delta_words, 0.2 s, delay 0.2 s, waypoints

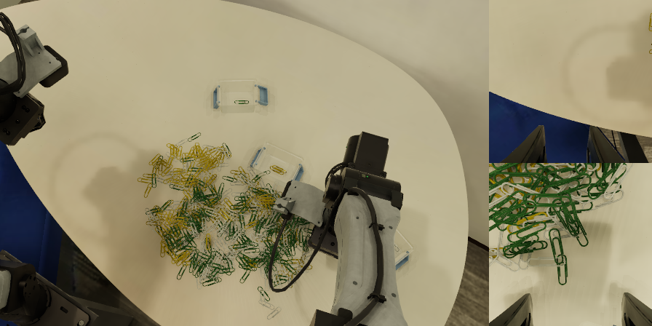R 151 761 182, 2 100 8, 40 -8 91, 62. L -317 595 312, 4 96 28, 78 15 -61, 29. Camera 799, 0 93 37, 100 0 0

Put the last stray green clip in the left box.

R left 4 down 6 near 4 tipnear 2 ccw 2 close 13 L left 4 near 4 tipaway 1 ccw 2 open 1
